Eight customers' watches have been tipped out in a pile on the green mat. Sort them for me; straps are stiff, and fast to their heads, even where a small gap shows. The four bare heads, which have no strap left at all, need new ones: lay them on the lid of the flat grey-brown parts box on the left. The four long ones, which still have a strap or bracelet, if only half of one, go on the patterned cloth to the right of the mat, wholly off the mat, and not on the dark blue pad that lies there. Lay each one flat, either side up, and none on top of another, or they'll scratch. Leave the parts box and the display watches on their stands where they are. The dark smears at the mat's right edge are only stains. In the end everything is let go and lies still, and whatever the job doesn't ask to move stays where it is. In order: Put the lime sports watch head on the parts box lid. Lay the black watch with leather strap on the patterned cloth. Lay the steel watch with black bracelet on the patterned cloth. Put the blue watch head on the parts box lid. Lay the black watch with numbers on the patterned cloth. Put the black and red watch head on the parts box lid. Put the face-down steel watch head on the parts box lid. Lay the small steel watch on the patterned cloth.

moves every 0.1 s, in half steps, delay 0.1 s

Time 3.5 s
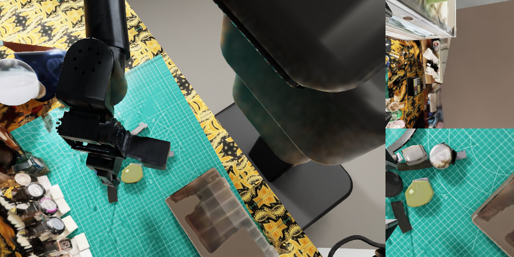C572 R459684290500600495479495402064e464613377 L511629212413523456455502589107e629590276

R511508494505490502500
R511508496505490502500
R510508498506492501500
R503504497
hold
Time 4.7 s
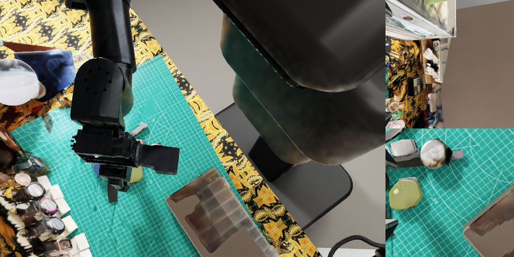C572 R462693289499600500487500401064e465616372 L511629212413523456455502589107e629590276

R506550501
R504536502
R504520502
R502508501497500501460
R502502501497500501460
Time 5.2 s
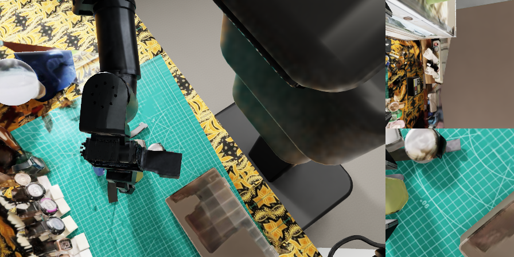C572 R463702289499600500487500401058e467618370 L511629212413523456455502589107e629590276

R503500503500500500460
R501500503501500498460
R501500503501500498460
R499500502500500500460
R499478502
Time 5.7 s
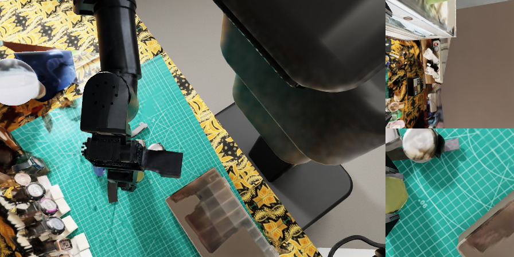C572 R463702289499600499488499401051e467618370 L511629212413523456455502589107e629590276

R499456502
R510430493
R518416488
R516446489
R504482495
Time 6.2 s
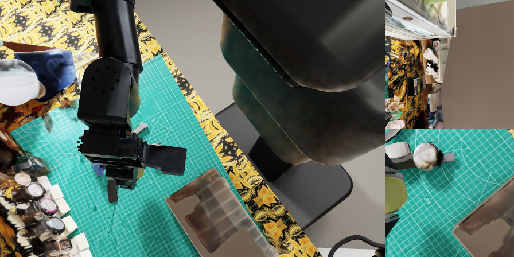C572 R465689288499600500488500401051e466617372 L511629212413523456455502589107e629590276

hold
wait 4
R528500486500490500490
R553500473500480500490
R565500467499478497490
R563498466498478499490
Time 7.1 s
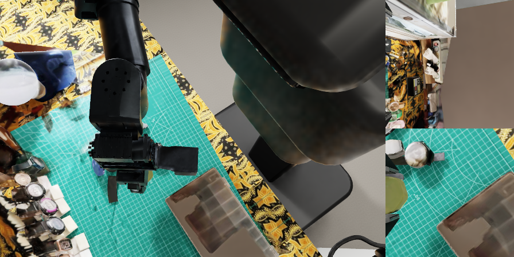C572 R472688285499600500496500400051e468618370 L511629212413523456455502589107e629590276

R565500467500476500490
R569500467501474498490
R567500466500476500490
R568500464500476500490
R570500465501474498490e501512452
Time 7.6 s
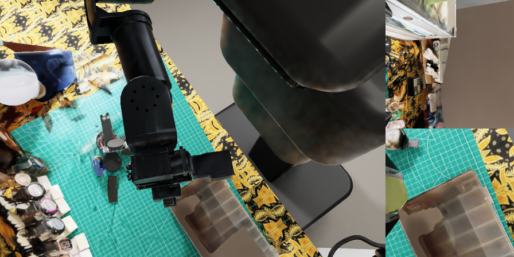C572 R488687278499600500516500401051e471622362 L511629212413523456455502589107e629590276

R565498465500474500490e498508449
R564498465500474500490
R565500465498476499490
R565500465498476499490
R566500468500474500490
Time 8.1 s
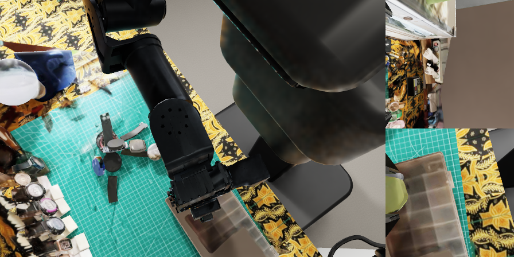C572 R504687270500600499537499407051e473625350 L511629212413523456455502589107e629590276

R559500469500478500490
R538500478500486500490
R529508484499490502490e497498466
R526516485499492502490e497496466
R526516485500492500490
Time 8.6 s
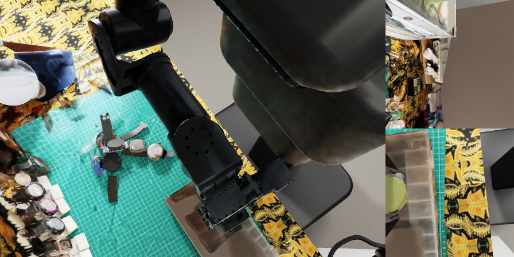C572 R516688264500600499550499413051e476626341 L511629212413523456455502589107e629590276

R521514487500494500490
R515510491
R509510495
R505512498
R504516500e492496488
